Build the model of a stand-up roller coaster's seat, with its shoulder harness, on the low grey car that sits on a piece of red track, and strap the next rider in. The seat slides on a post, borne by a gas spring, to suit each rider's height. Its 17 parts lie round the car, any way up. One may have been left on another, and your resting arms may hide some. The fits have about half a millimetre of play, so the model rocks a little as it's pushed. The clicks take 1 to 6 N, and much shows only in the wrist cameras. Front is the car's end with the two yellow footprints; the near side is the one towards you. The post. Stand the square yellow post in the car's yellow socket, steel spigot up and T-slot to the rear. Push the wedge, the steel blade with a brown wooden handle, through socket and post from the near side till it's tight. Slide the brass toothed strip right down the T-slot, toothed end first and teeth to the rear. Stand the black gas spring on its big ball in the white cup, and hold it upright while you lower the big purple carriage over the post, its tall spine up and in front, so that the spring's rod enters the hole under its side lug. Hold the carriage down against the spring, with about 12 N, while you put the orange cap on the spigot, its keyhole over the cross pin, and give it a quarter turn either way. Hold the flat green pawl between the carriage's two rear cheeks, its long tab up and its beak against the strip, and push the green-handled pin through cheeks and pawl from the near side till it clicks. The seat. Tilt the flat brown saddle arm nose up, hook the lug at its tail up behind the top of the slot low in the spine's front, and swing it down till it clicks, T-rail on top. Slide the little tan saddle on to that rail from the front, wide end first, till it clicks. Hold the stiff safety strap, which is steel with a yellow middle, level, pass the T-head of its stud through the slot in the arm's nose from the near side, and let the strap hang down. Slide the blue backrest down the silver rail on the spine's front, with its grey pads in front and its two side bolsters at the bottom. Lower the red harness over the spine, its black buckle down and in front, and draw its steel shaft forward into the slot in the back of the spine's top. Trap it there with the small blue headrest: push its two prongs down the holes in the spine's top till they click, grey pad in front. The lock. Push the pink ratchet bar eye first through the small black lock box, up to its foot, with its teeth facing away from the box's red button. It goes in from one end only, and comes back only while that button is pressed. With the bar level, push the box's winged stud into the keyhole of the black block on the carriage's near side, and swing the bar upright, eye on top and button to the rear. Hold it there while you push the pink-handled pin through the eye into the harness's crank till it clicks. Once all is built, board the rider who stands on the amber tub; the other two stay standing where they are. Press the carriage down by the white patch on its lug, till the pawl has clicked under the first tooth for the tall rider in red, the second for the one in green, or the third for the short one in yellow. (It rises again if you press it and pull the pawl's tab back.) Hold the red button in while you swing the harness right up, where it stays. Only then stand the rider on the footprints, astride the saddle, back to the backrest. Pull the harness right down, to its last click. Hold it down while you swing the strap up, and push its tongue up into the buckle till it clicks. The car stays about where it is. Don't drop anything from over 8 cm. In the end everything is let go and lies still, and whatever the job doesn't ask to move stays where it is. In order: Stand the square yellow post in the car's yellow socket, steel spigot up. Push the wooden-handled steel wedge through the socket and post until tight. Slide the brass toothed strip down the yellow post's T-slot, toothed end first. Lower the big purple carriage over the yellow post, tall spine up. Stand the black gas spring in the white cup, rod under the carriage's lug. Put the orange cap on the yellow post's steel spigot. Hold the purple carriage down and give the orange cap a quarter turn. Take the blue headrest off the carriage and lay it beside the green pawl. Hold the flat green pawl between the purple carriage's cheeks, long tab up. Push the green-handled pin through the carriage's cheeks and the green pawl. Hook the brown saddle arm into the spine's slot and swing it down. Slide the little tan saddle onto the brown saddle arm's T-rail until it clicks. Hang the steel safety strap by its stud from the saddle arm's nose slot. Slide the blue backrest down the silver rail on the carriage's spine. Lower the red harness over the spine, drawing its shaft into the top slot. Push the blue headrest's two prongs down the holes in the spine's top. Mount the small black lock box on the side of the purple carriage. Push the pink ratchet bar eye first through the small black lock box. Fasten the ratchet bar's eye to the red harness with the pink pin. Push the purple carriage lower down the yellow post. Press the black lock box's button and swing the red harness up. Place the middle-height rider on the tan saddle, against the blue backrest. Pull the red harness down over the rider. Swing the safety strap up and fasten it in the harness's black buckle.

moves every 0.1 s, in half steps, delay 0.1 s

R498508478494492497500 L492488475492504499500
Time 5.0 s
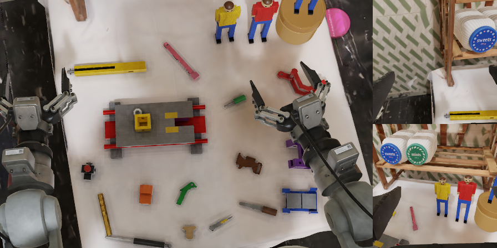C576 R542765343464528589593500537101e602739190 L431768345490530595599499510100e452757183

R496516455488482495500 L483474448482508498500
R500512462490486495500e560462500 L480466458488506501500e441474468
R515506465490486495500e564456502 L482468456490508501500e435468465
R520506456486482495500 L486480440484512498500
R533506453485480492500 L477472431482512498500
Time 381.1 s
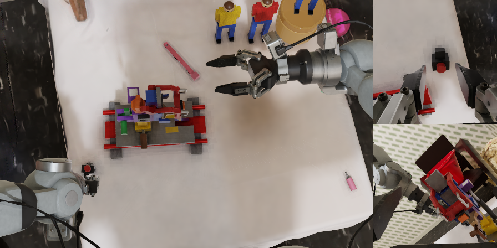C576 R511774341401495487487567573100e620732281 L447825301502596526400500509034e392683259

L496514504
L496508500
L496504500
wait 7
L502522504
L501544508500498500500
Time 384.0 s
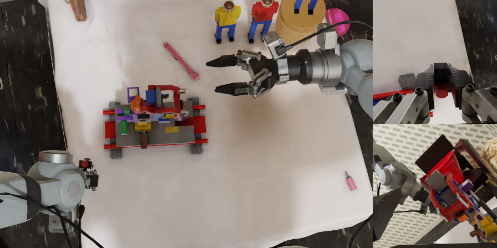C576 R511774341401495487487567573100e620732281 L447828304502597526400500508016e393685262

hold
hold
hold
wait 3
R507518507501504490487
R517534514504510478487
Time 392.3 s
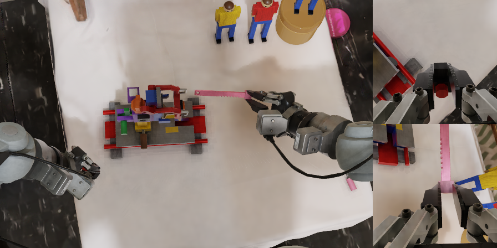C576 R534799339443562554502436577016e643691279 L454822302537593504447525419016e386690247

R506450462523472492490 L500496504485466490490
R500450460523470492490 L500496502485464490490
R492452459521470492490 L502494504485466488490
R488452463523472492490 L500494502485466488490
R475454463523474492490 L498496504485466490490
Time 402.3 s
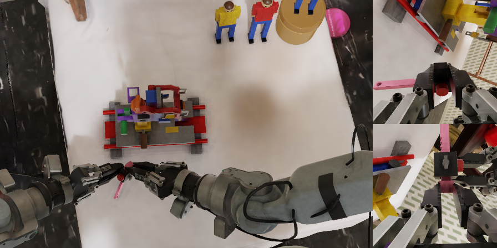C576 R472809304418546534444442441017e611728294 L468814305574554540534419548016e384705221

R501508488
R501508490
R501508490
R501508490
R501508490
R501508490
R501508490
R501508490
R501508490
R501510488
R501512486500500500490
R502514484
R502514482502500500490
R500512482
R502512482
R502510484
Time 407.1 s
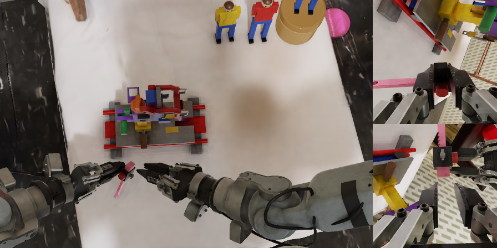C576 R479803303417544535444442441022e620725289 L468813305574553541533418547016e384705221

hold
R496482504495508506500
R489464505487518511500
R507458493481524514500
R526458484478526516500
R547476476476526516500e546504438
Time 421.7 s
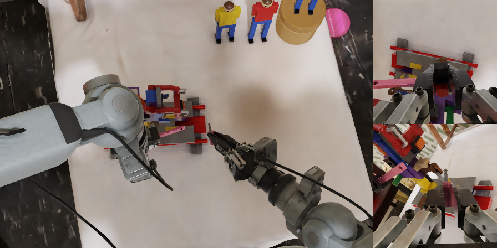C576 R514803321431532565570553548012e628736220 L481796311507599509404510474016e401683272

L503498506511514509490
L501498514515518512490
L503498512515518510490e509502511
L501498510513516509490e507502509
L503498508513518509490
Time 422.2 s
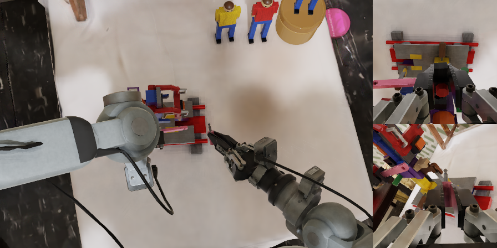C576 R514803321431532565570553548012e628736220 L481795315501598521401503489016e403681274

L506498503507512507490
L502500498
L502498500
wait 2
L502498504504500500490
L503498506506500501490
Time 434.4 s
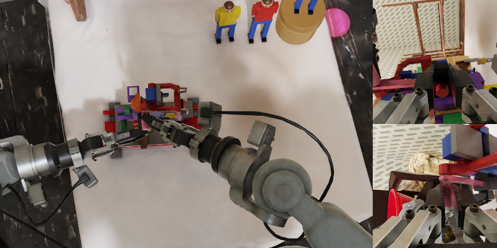C576 R482774322424545547553584505012e607753225 L482794320595506531493600502016e396715248

R503496508
R503498508
R503498508
R503496508
R503498506
R503498506
R503498506
R503498506
R503498506
R503498506
R504498504
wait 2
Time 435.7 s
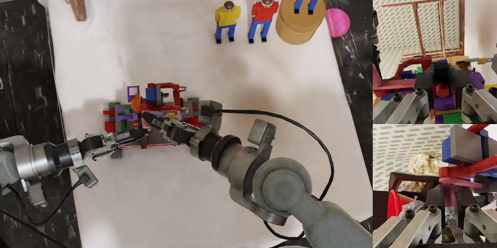C576 R482774322424545547553584505012e607753225 L482794320595506531492600502016e396715248

R500498502500502500514 L500502500500500502514
R500498502500502500506 L500502500500500502506
R500500500
R495504489 L495498506
R495504489 L495498508
R497504492 L497500506
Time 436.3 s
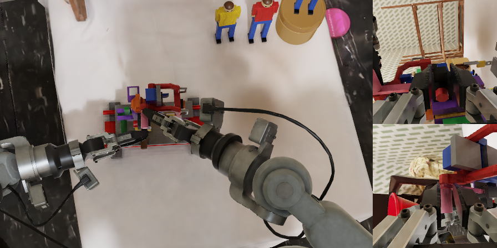C576 R483773324425545549553584505018e607753225 L483794319595507531492600502021e395714248

R497504494 L500498504
R509496487 L484498498
R520488482 L473496493
R524486484 L467500491
R517490492 L477502494
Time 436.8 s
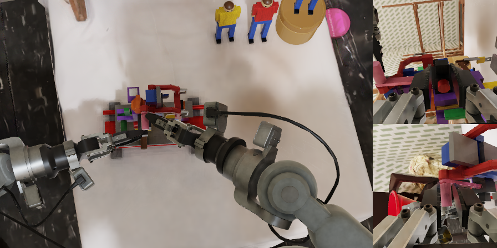C576 R485772321425545548554584505018e610751223 L479793318595507531492600502021e394714247

R513492491 L482502494
R513492491 L484500494
R513490491 L482502494
R513492493 L482500494
R511492493 L484500494
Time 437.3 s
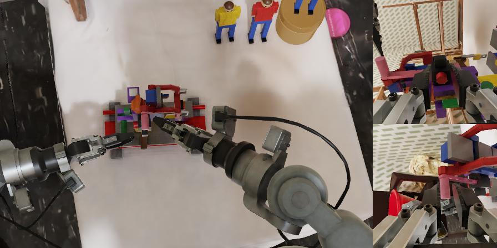C576 R488770319425545548554584505018e613748221 L475793317595507531492600502021e394713246

R513492493 L482500494
R508494497 L490502495
R504496500 L494502497
hold
hold
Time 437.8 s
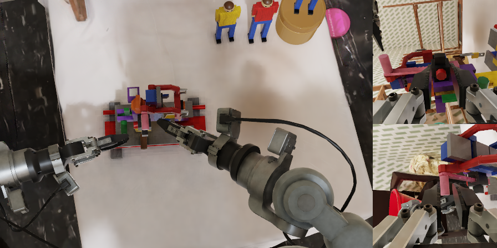C576 R490769318425545548553584505018e615747220 L473793316595507531492600502021e391710244

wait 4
L500488500493500509500
L498476502488498519500
L499452506485496525492
L508444505481498526492
L509438507481498528491
L507440511481498528495e477416484
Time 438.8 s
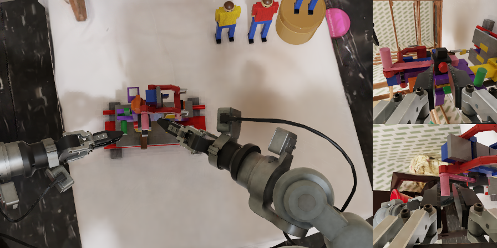C576 R490769318425545548553584505018e615747220 L470788318588536531467593485013e385695238

L505442515481500528495e486420499
L502452518481500530500
L501460528481498530500
L503468534481500530500
L508484539481500530495
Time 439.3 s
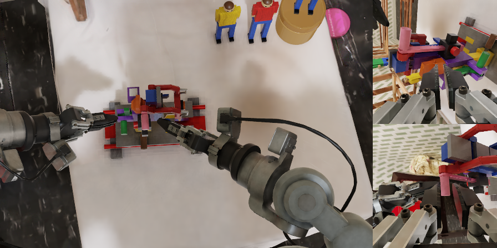C576 R490769318425545548553584505018e615747220 L469778324573564524444576466006e384679241

L512494541481500530495
L514510540481498532500e541448591
L512516541481498534500e553452598
L513522535481498534500
L515522536483498530500
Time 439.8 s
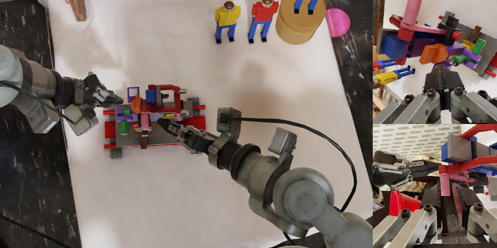C576 R490769318425545548553584505018e615747220 L472781333551585511427550453000e393669260

L510516521488498519500
L506514517490498517500
L505518515488496519500
L514514517490500517500
L509512515493500513500
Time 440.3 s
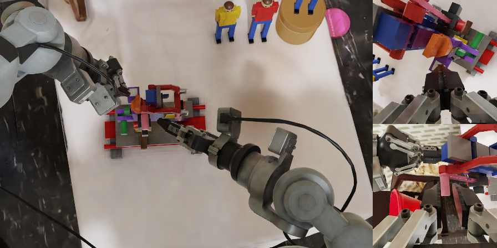C576 R490769318425545548553584505018e615747220 L475785337536593502421532448000e404666274

L503508510495498508500
L503508506495498508500
L505510507493498509500
L511512507493498511500
L509512507493498511500
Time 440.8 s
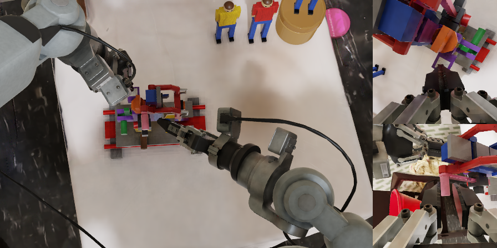C576 R490769318425545548553584505018e615747220 L476787340528596497420522445000e410665280

L506508503495500506500e515512514
L502506502e502512502
hold
hold
hold
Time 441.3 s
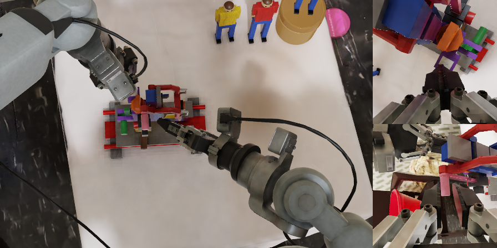C576 R490769318425545548553584505018e615747220 L476788340526596496419519444000e413667282

hold
L499510494
L495518491
L495520487
L496520483498500502500
L499520488
L501526490
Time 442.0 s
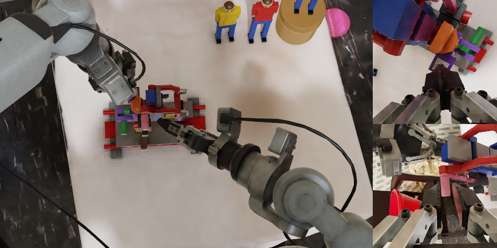C576 R490769318425545548553584505018e615747220 L475791339526597496419519444000e412668282

L501532490
L499534490
L499532488
L499530488
L499526488
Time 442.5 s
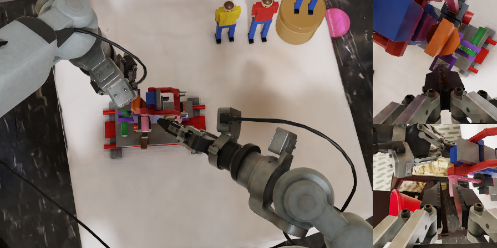C576 R490769318425545548553584505018e615747220 L476795340526597496419519444000e413671283

L499526488
L499526490
L497526488e500524500
L499520488e498520500
L499514488
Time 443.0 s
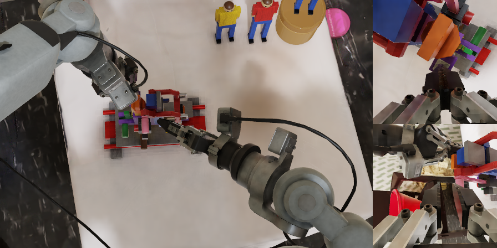C576 R490769318425545548553584505018e615747220 L476799340526597496419519444000e414673284

L499512490
L499510490
L499510488
L499510488
L499510490
L499510490
L499510490
L499510488
L499510488
L499510490
L499510490
L499504492
L501500492
L501496494
L502492498
L502480500500500500500
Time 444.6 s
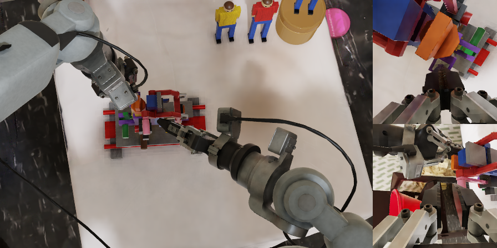C576 R490769318425545548553584505018e615747220 L475798339525597495419518444000e413673283

L502470500
L498452500
L496440502
L500458504
L504482500
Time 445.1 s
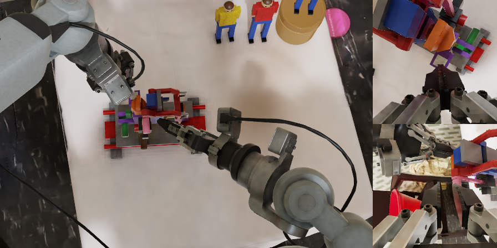C576 R490769318425545548553584505018e615747220 L474788340525597496419519444000e411669282

L505498494e494506495
L503500494e494506495
L504500498
hold
hold
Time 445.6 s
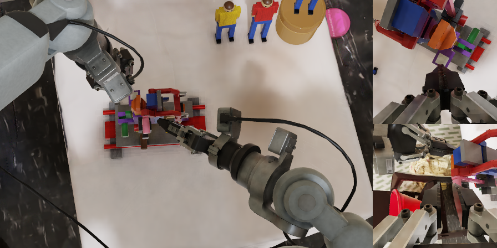C576 R490769318425545548553584505018e617746221 L475788339525597495419518444000e410669280

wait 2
R508506497510492499508 L498494498497492492500
R515510493518486498508 L496486496494484483500
R529526495523480494515 L485486492490478479500
R528526497527476495511 L481488490488476475500
R534532503529476493515 L481496486486474475500
R532532505527478495510 L479504484486472475500
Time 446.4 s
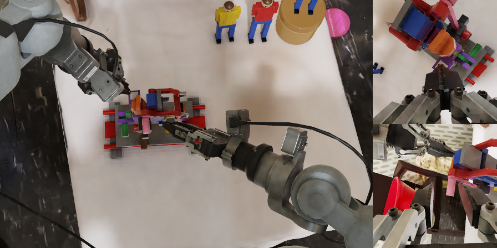C576 R495771317417535542551579534036e626739225 L473785336544589493435527429000e403673274

R533532511527478495515 L484508480486474475500e462542456
R533530513529478495511 L482510480486474475500e462546454
R530528519529478495515 L486512481486474475500
R528530517529478495510 L486514481488474475500
R526530519529478495516 L488518481488474475500
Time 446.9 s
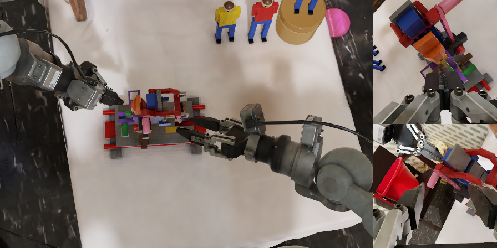C576 R501776319410528533542565563057e633733234 L471786331565576496460530413000e395682264

R524532518529478495511 L488518481486474475500
R522530522529478495511 L490520481486474475500e480554456
R522532524529476495506 L490520483486474475500e482558454
R518532526529478495500 L492522481486474475500
R515532530529478495500 L494522483486474475500
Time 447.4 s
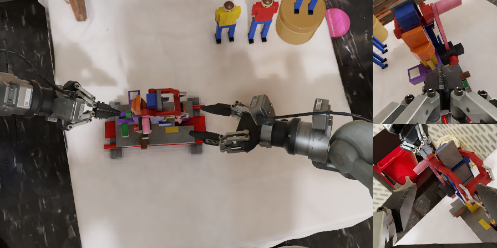C576 R506783323405524519528544585072e633733245 L470790327581558505488525404000e391693254

R509530527529478495500 L496524483486474475500
R505530531529478495500 L496528483486474475500e496556459
R499530528528478497500 L497528486486474475500e498560456
R495526530526480497500 L499526488486476477500
R496518522514488497500 L499518492491486485500
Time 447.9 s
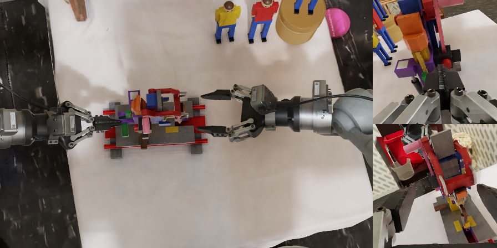C576 R507789328403524505510519598072e628737256 L470795324590540518514513402000e390704246

R492514517512488497500 L501514494493488489500
R491516511516486498500 L504510500493486487500e505536470
R490512515516488500500e474516522 L504514496493486487500e505542466
R493510513512492499500 L500514496495488489500
R491508513510492499500 L500512500495488489500
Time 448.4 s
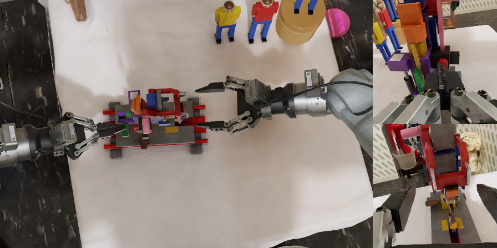C576 R505792331403525498500508600072e622740263 L472798323592531526525505403000e391712241

R491508513512490497500 L502510502495488489500
R489510511512490497500 L504512498495490489500e509534475
R493506507508494499500 L502508498497494494500e506526479
R496502504 L498504500
L496500502
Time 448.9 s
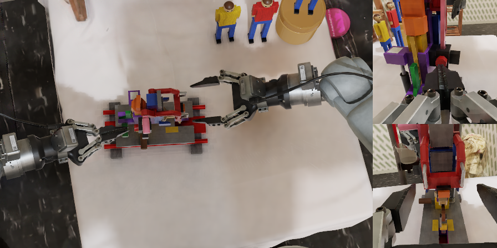C576 R504793333404526494494500600072e618742266 L473799323592526531532500405000e393717237

L496500502
L496502502
L496502502
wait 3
R486506499500500502500 L506500501
R472510495502500504500 L512500501
R469510493 L514500499
R480508496 L514500499e505516488
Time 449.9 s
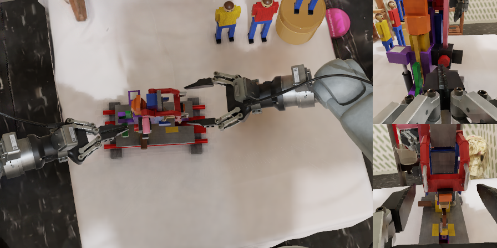C576 R499795332403524494494499600072e616743267 L473799323591526532533501405000e393718237

R486504501 L512500499e506520484
R486504503502500500500 L510496499
R484504500 L510496499
R486504501 L508498497
R490502499 L506500499
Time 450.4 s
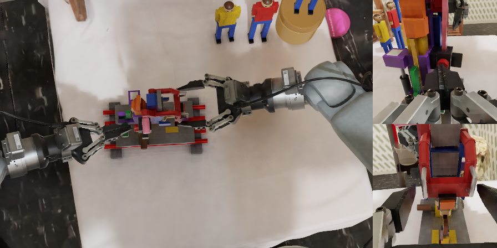C576 R495796332403524494493498600072e614745267 L475799323591526531532501405000e393720235

R494502499500500500460 L510500497e507518487
R498500500500500500460 L512500497e510522485
R500500502500500500460 L512496499
R500500502500500500460 L508496499
R500500500500500500460 L508498499
